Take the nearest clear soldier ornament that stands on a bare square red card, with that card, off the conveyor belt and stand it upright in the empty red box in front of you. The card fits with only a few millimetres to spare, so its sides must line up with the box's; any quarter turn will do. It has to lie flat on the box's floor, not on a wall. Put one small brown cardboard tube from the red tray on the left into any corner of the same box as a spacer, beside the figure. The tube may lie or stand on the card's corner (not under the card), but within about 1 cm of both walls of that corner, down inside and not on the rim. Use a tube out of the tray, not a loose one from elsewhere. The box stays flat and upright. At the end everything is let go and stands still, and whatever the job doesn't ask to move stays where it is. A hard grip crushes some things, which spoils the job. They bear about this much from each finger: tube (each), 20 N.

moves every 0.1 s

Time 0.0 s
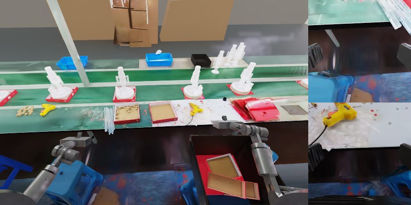C544 R624708414498568573600501501096e631671279 L369727391501569572600499499096e366674255 E500543

R497490500500499500500 L508497495498500500500
R493479499500497500500 L516494490496500500500
R489465500500496500500 L526490484493500500500
R486454500500495499500 L534487479491500500500
R485448501500494499500 L540484478491500500500
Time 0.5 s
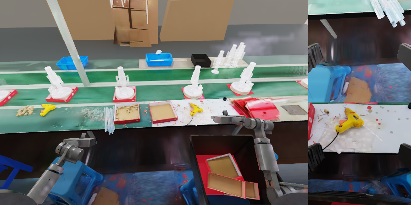C544 R619691413493569572600501509096e631669284 L382722382501578562600500499096e373674255 E500543

R484446500500494500500 L543483476490500500500
R484444500500494500500 L544482475490500499500
R484444501500493499500 L543482475489500499500
R484444501501493499500 L543482476489500500500
R484444501500494500500 L544482476490500500500
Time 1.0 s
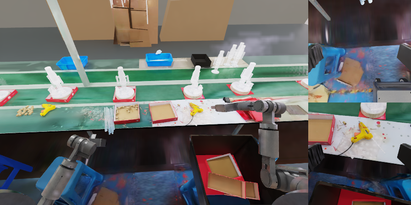C544 R610662412485571569598500521096e630663300 L405713367500590543600500500096e390673260 E500543

R485448501500495500500 L541484478491500500500
R486451501501495500500 L537485480491499500500
R489463501501496500500 L527489485494499500500
R493474501501497500500 L519492491496500499500e503498509
R496487500 L509496496e496500507
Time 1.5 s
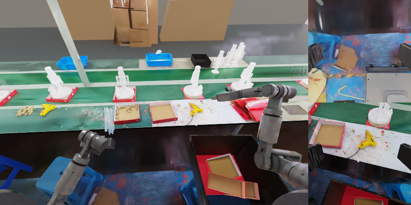C544 R604643412480571568596500528096e627655314 L420708358500595531600499501096e401670265 E500543

R499497501 L500498501
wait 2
B505500501
B510499501
B515498500
B519498500
B521497500
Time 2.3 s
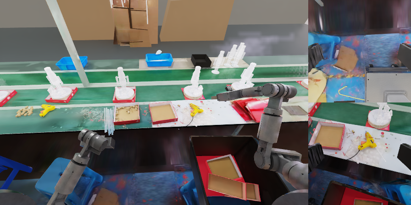C544 R604642412479570568596500529096e627654314 L420707358500595531600500500096e401670265 E500543

B521497500
B521496500
B521496500
B521496500
B522496500
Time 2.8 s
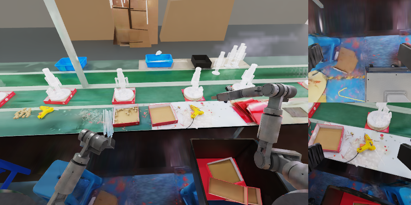C544 R604642412479570568596500529096e627654314 L420707358500595531600500500096e400670265 E500543

B522496500
B522496500
B522496500
B521496500
B521496500
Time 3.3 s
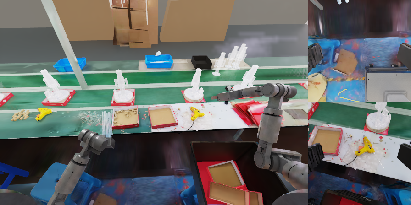C544 R604642412479570568596500529096e627654314 L420707358500595531600500500096e400670265 E500543

B521496500
B521496500
B522496500
B522496500
B522496500
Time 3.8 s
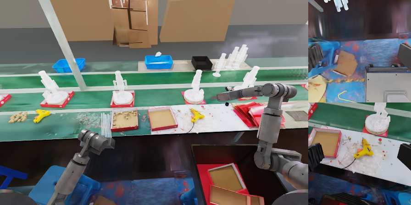C544 R604642412479570568596500529096e627654314 L420707358500595531600500500096e400670265 E500543

B522496500
B521496500
B521496500
B521496500
B521496501
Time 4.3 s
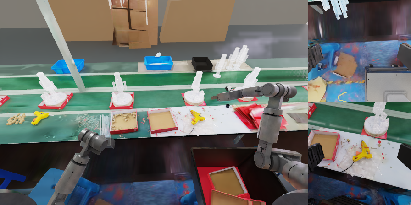C544 R604642412479570568596500529096e627654314 L420707358500595531600500500096e400670265 E500543

B521496500
B522496500
B522496500
B522496500
B522496501
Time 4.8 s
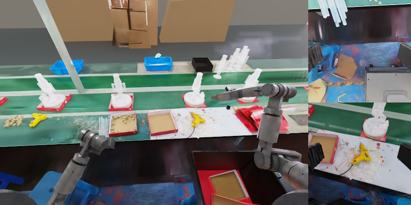C544 R604642412479570568596500529096e627654314 L420707358500595531600500500096e400670265 E500543

B521496500
B521496500
B521496500
B521496500
B521496500
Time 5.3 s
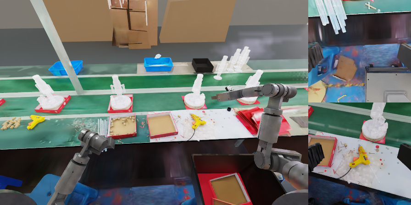C544 R604642412479570568596500529096e627654314 L420707358500595531600500500096e400670265 E500543

B522496500
B522496501
B522496500
B522496500
B521496500
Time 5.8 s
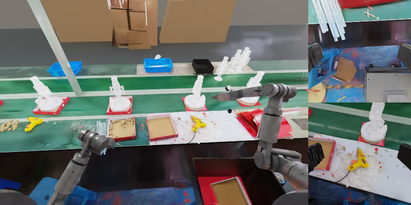C544 R604642412479570568596500529096e627654314 L420707358500595531600500500096e400670265 E500543

B521496500
B521496500
B521496500
B521496500
B522496500
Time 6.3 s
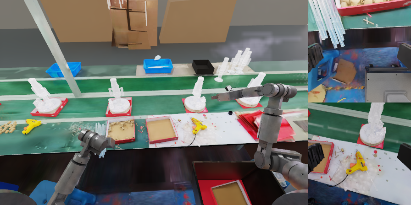C544 R604642412479570568596500529096e627654314 L420707358500595531600500500096e400670265 E500543

B522496500
B522496500
B522496500
B521496500
B521496500
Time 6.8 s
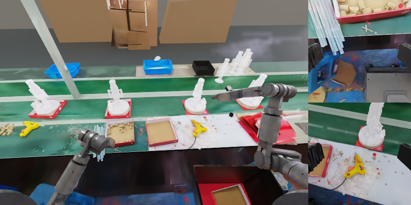C544 R604642412479570568596500529096e627654314 L420707358500595531600500500096e400670265 E500543

B521496500
B521496500
B521496500
B522496501
B522496500
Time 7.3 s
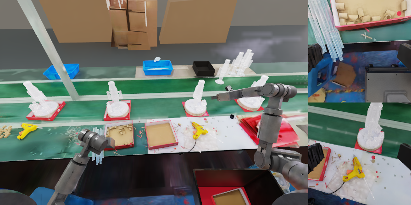C544 R604642412479570568596500529096e627654314 L420707358500595531600500500096e400670265 E500543

B522496500
B522496500
B521496500
B521496500
B521496500
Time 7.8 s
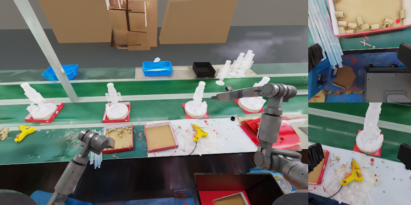C544 R604642412479570568596500529096e627654314 L420707358500595531600500500096e400670265 E500543

B521496500
B522496500
B522496500
B522496500
B522496500
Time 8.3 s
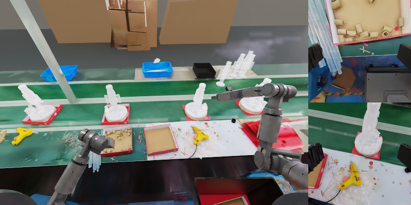C544 R604642412479570568596500529096e627654314 L420707358500595531600500500096e400670265 E500543

B521496500
B521496500
B521496500
B521496500
B521496501
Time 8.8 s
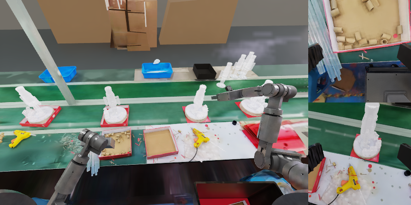C544 R604642412479570568596500529096e627654314 L420707358500595531600500500096e400670265 E500543

B522496500
B522496500
B522496500
B522496500
B521496500
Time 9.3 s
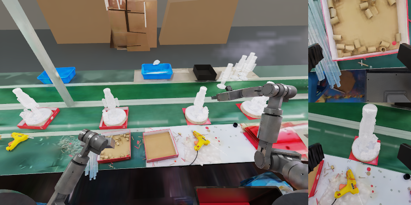C544 R604642412479570568596500529096e627654314 L420707358500595531600500500096e400670265 E500543

B521496500
B521496500
B521496500
B521496500
B522496500
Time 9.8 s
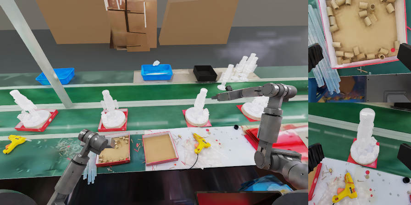C544 R604642412479570568596500529096e627654314 L420707358500595531600500500096e400670265 E500543

B522496500
B522496500
B522496500
B521496500
B521496500
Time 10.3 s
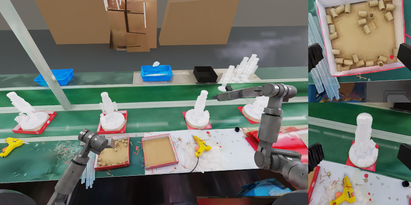C544 R604642412479570568596500529096e627654314 L420707358500595531600500500096e400670265 E500543

B521496500
B521496500
B521496500
B522496500
B522496500
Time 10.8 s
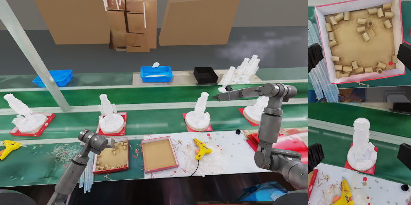C544 R604642412479570568596500529096e627654314 L420707358500595531600500500096e400670265 E500543

B522496500
B522496500
B521496500
B521496500
B516497500
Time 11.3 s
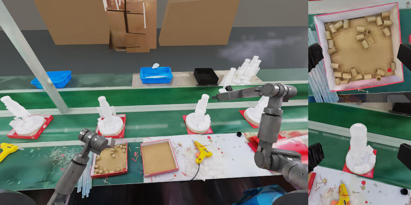C544 R604642412479570568596500529096e627654314 L420707358500595531600500500096e400670265 E500543

B511497500
B507498500
hold
hold
hold
hold
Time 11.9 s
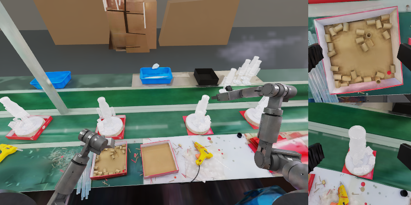C544 R604642412479570568596500529096e627654314 L420707358500595531600500500096e400670265 E500543

R497506505500500500482 L498510493497498500460
R495512510499500500482 L496519486494495500460
R492520517499500499494 L493530476490491499460
R489526523 L491539468487489498463e492503490
R488528522 L491541466487489498483e489504491
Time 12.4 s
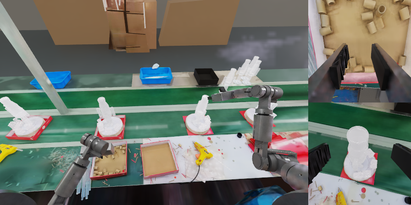C544 R600652421480571568596500528079e624655313 L417722346499599514599499515027e400671261 E500543

R488528522 L489541467487489499495
R491521516 L492531476490491499500
R494513510 L495520484493494499500
R497506505 L498509492496497499500
L500501498e494501501
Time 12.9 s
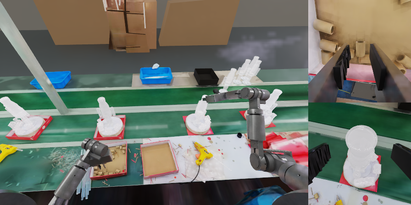C544 R596660427480571568596500529079e622655313 L414734337500600500596500527024e398672259 E500543

L500500500e493501501
hold
hold
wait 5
R499506506 L500507500
R497512512 L500514500
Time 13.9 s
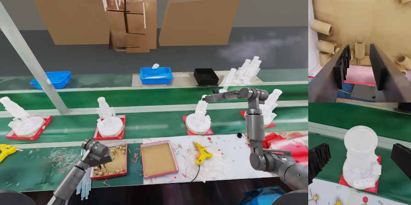C544 R596661429480571568596500529079e621655313 L414736337500600500596500527024e396672259 E500543

R495516514 L499517499
R495518516 L499518499
R496515514 L500516499
R497513512 L500514499e490502501
R498507506500500501460 L499508499500500500488e491502501
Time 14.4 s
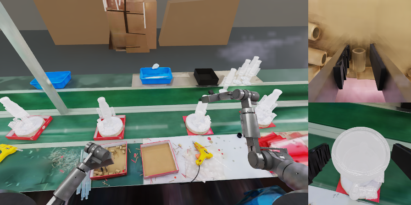C544 R594669437480571568596500529066e620654315 L414744336500600500596500527020e394672259 E500543

R499501500500500501460 L498502499500500501488
R500500500500500500460
R500500500500500500460
R500500500500500500460
R500500500500500500460
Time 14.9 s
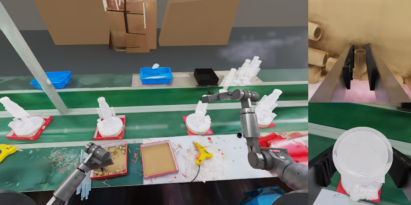C544 R594669437480571568596500529050e620654315 L414744336500600500596500527013e393672259 E500543

hold
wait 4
R500492500 L500494500
R500483500 L500489500
R499470500 L500483501
R498461499 L500477501
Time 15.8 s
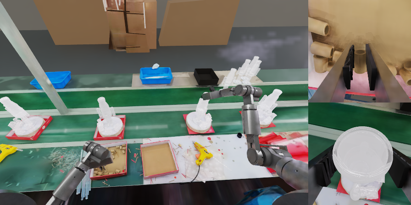C544 R593662436480571567596500529050e619652318 L414740336499600500596501527013e394672259 E500543

R485463488 L501474501
R472469477501499500490 L502472501
R463484469501498499490 L508473498504503499500e496501497
R458496463 L514474496507506498500e494501489
R455501460501498500490 L521481490510509498500
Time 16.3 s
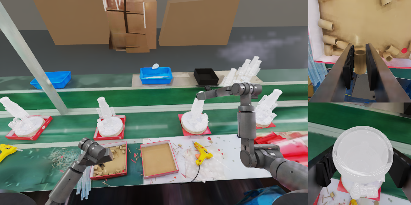C544 R576650420479570568595499530050e609653315 L418724335502600508598497521013e394672256 E500543

R455501461 L529487487513512498500
R456501461500498499490 L532491484514513498500
R455500461 L533493484514513497500
R455500461501498499490 L532493484513513497500e480497467
R455500460 L531493484514513498500e478497471
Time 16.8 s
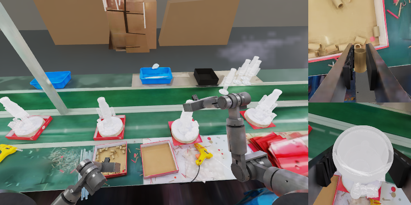C544 R552650399478570568594497533050e596658303 L437718328512593534599489495013e388671237 E500543

R455501460500498499490 L531493484515512498500
R455500460 L532493483514512498500
R455500460501498499490 L532493483514513498500
R455500460 L532493484514513498500
R455500460500498500490 L531494484514513498500
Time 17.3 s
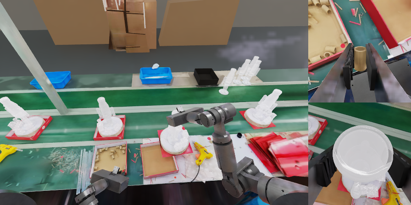C544 R527650377478570568593495535050e582659291 L455713320527579555594490468013e377668224 E500543

R455499460500497500490 L531493484514513498500
R457500461501498499490 L530494484513512498500
R458500463 L529494485513511498500e490495489
R463500468500498499490e488496494 L524495487511510498500e493496492
R469501472e493496501 L520496489508508499500
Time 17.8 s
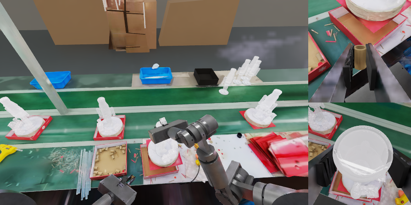C544 R506650357477570568592494538050e572657281 L471709313543562565584497447013e371666219 E500543

R481504483 L514497493507506499500
R489508490 L511498495505504499500
R495505495 L505500497
R498501499e504501506
Re504501507
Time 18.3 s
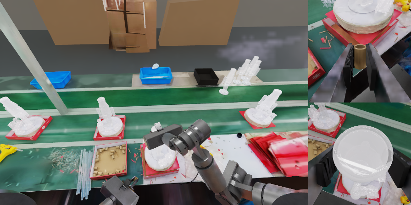C544 R501652353477570568592494538050e571657281 L475708311547558566582500442013e370665219 E500543

hold
hold
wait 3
R498501497502499501490
R497501494502498502490
R498503495
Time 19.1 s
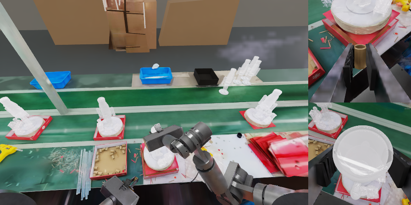C544 R500652352475568569592494540050e573658280 L475708311547558566582500442013e370665219 E500543

R499504498e508502509
R500506500e510503512
R501507502
R499508497
R496507494
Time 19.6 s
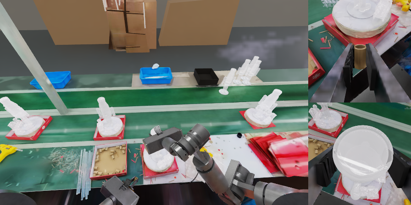C544 R500656351474568569592494540050e576659282 L475708311547558566582500442013e370665219 E500543

R498509498
R501512501e512505506
R505515505499500502490e515506509
R507516510498500502490
R508517511496501502490
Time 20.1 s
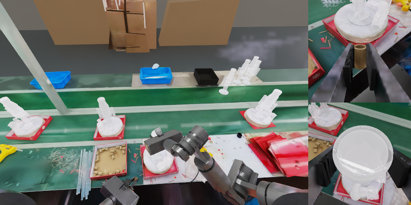C544 R501662352473569567592497540050e581662283 L475708311547558566582500442013e370665219 E500543

R508515511496501502490
R505511507
R503508503499500501490
R502504501
hold
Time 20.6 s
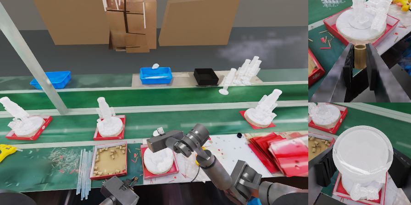C544 R503667356471571565592501540050e584663284 L475708311547558566582500442013e370666219 E500543

hold
hold
R500500500500500500529 L502504503496500503500
R500500500500500500529 L505509506492500505500
R501493497500500500517 L509511511489500508500
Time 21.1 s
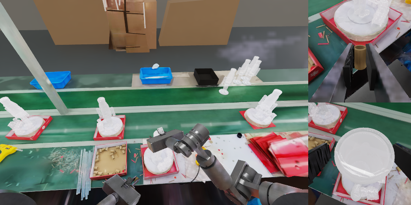C544 R503667355471571565592501540078e584663284 L476711313543567560582500443013e376667223 E500543

R503485494 L511515513486500510500
R506473491 L514514515485500510500
R509463488 L513515516484500512500
R524472505500502501500 L514515516483500511500
R539484522500503501500 L514515517483500511500
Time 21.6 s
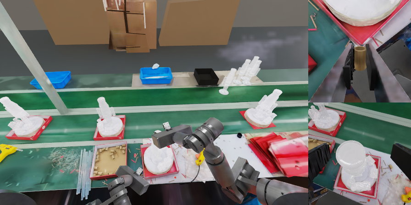C544 R512653355472571565592501538078e582660288 L482722319524591534582499443013e401668244 E500543

R546491529500504500500 L514515517484500512500e540493561
R547494531500505500500 L514515517484500511500e535489566
R545495529500504500500 L512514518485500511500
R542496528500503500500 L512513516486499511500
R531497521500503500500 L509509512490500508500
